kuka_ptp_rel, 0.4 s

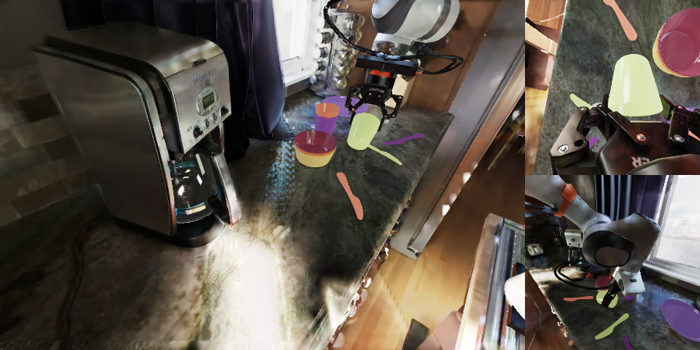R joints -22 6 -3 -125 17 121 42, 479 -158 92, -6 30 -95, 98 22 1, 76. Camera 258 541 428, 52 -60 -61, -75 -67 1

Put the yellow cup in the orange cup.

PTP_REL {A1 3.09, A2 -2.18, A3 2.95, A4 1.96, A5 -17.22, A6 4.68, A7 19.61}
GRIP(35.6)
